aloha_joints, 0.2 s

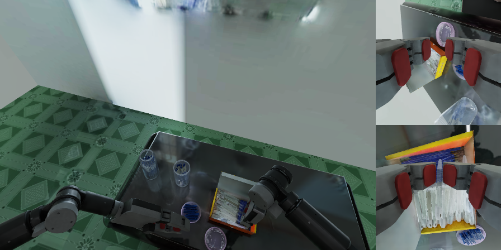R joints -87 103 -130 82 -9 -93 -20, 326 -268 37, 1 0 -100, -85 53 -1, 11. L joints -89 -73 146 -105 -42 51 135, 251 12 158, -3 -77 -64, 2 64 -77, 33. Torso joints 12. Base. Camera 81 0 927, 67 0 -74, 1 -100 1
[-1.545, -1.281, 2.549, -1.830, -0.741, 0.893, 2.362, 0.31, -1.516, 1.805, -2.261, 1.439, -0.153, -1.626, -0.341, 0.10, 0.012, 0.000, 0.000, 0.000]

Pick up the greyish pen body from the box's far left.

[-1.545, -1.281, 2.549, -1.830, -0.741, 0.893, 2.362, 0.32, -1.517, 1.804, -2.267, 1.454, -0.147, -1.636, -0.365, 0.10, 0.012, 0.000, 0.000, 0.000]
